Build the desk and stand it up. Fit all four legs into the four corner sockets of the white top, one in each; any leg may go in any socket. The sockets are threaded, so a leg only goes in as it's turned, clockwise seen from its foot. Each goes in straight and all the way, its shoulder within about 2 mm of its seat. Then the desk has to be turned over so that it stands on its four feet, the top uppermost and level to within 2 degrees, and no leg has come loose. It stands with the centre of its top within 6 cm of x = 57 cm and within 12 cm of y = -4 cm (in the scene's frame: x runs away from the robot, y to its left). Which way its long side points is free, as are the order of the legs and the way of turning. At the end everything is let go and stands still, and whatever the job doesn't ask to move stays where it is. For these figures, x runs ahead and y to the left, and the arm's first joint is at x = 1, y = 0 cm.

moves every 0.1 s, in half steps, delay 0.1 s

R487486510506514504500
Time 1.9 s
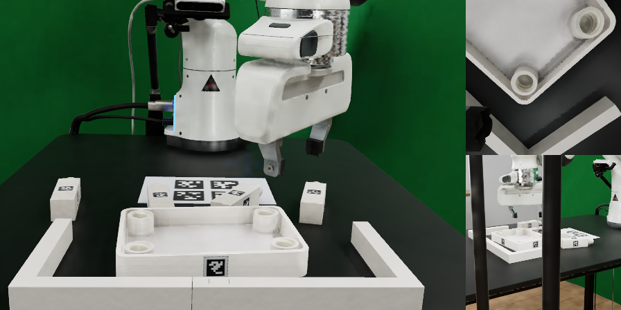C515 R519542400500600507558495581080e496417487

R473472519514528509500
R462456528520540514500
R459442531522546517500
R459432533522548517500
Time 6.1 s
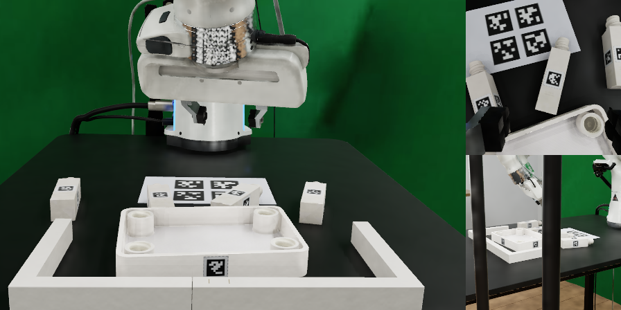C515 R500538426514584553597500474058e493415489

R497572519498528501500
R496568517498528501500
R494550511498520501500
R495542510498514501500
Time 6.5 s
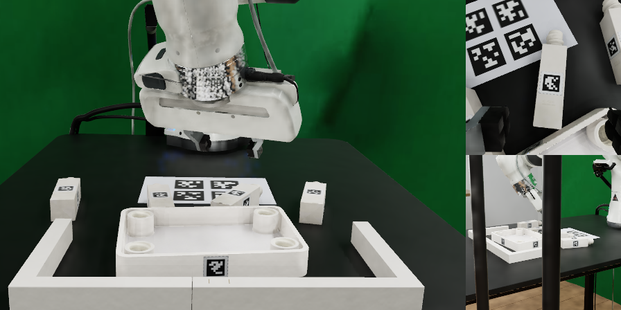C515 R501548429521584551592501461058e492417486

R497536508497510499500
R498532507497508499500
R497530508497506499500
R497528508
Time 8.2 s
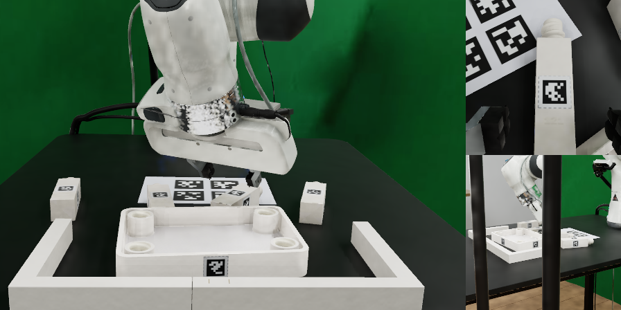C515 R501557432524584548589501455058e492420483

hold
hold
hold
hold
R508520514
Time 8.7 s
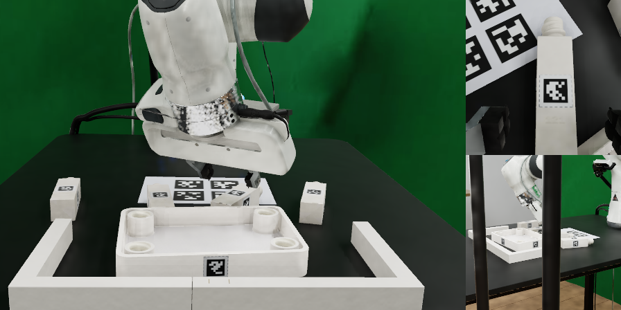C515 R501557432524584548589500455058e492420482

R515540528
R519556538
R521564541
R516556535
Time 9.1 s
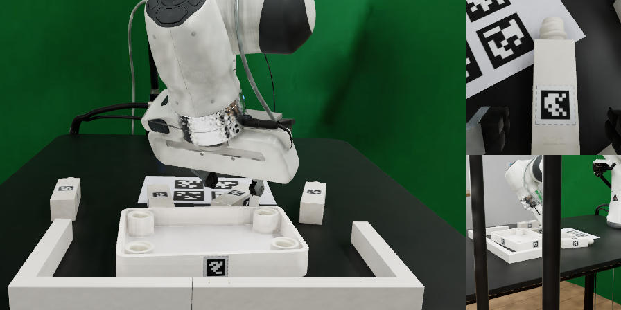C515 R504563437525584548589499455058e493422481

R513544527
R508524514
R505510507
hold
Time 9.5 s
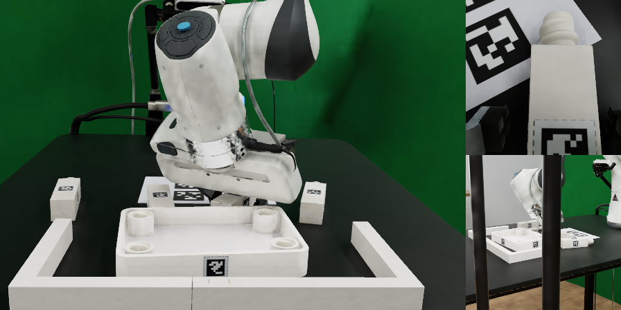C515 R505569440525584549589500455058e493424478

R502496499
R502496499
R502496499
R502496499
R502496499
R502496499
R502496499
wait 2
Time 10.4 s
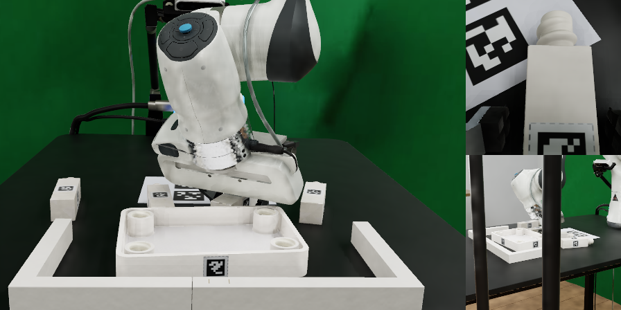C515 R506569440525584548589500455058e494424478

R497496499
R498496501
hold
hold
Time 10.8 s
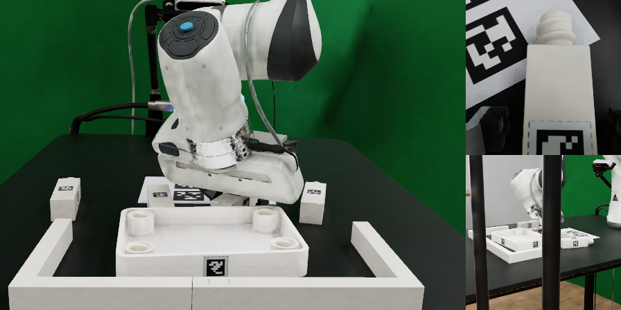C515 R505569439524584548589500455058e494424478

hold
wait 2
R499500503502502499466
R499500503502502499466
R499500503502502499480
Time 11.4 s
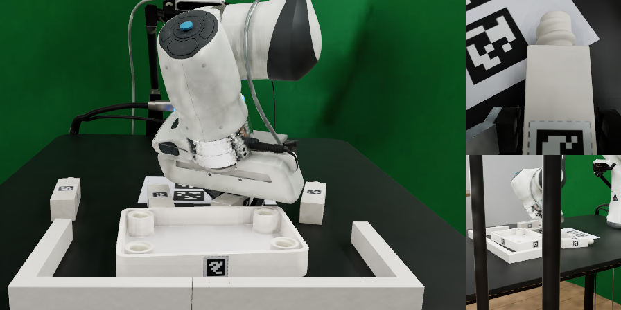C515 R505569440525584548589500455031e494424478

R499500503500500500493
R499500503500500500493
R499500503500500500493
R500456500
R501414497
R503404486488496492490
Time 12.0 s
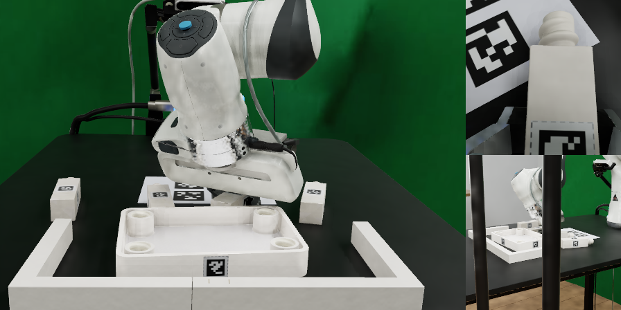C515 R506566440525584549589499455031e494422480

R503410475479490485490
R505436470470484478490
R507462469465482471504
R505482464462480470500
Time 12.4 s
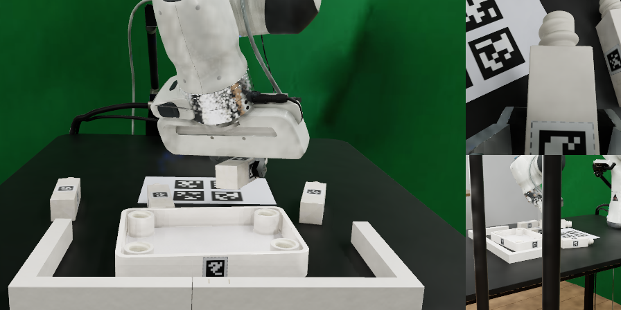C515 R507554435531586540591485461031e492416487

R504492460461476472490
R505494457462474474490
R508490454462472474504
R510488453462468474500
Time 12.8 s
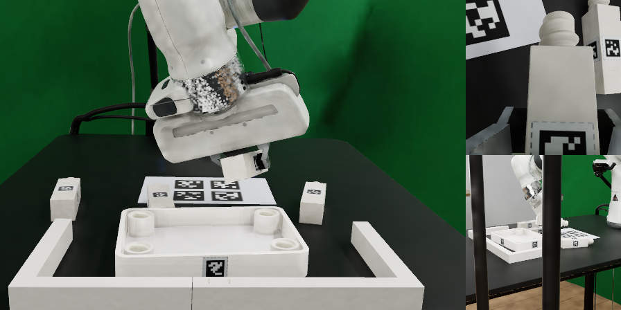C515 R508553430540587528591465478031e490414489

R510486453461466477490
R508484450462466479490
R509484447462466479504
R509484445462464480500
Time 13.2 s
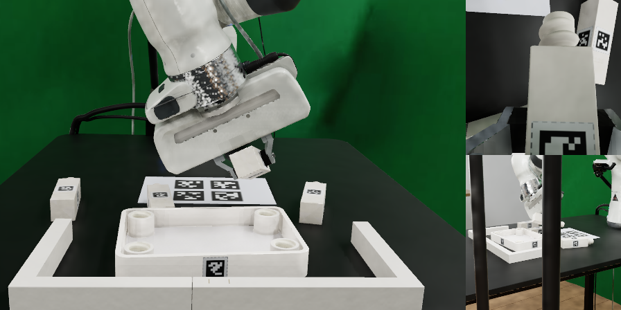C515 R510551426546586520588453502031e488414490

R510484443462464480490
R509484441461462483490
R511486440461462483504
R511488440462464485500
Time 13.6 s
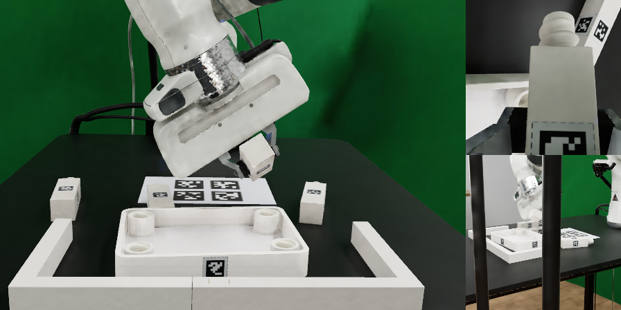C515 R511548421551585513580448528031e486414490

R511490440460464486490
R511494440460466486490
R510496438458466486504
R510496438458468486500
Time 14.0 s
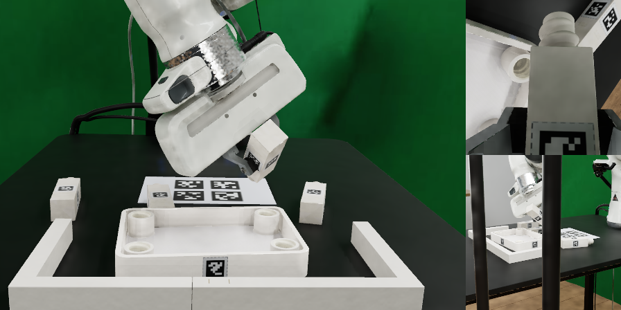C515 R512545416554584507569451553031e485414490

R511498435456468485490
R511500435456470485490
R511500435453472484504
R510500434453476484500
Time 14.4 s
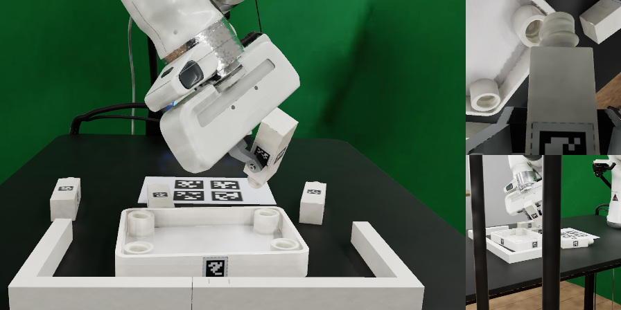C515 R514543410559581498556461573031e483414490

R510498434452478482490
R512496431451482480490
R512496431451484480504
R510496432451490478500
